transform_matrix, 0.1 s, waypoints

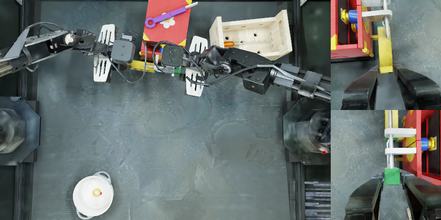R 167 -44 123, 7 51 -86, 99 -12 1, 19. L 192 95 114, -9 -60 -79, -99 15 0, 18. Camera 3 4 952, 7 -2 -100, 0 -100 2
right matrix: 0.101 0.992 0.074 0.167 0.852 -0.124 0.509 -0.044 0.514 0.011 -0.858 0.123; gripper: 0.019
left matrix: -0.114 -0.989 -0.091 0.192 -0.784 0.146 -0.604 0.095 0.610 0.002 -0.792 0.114; gripper: 0.018

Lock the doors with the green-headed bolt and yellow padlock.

right matrix: 0.097 0.992 0.075 0.167 0.853 -0.122 0.508 -0.045 0.513 0.014 -0.858 0.123; gripper: 0.000
left matrix: -0.122 -0.988 -0.092 0.190 -0.774 0.153 -0.614 0.098 0.621 -0.003 -0.784 0.120; gripper: 0.000
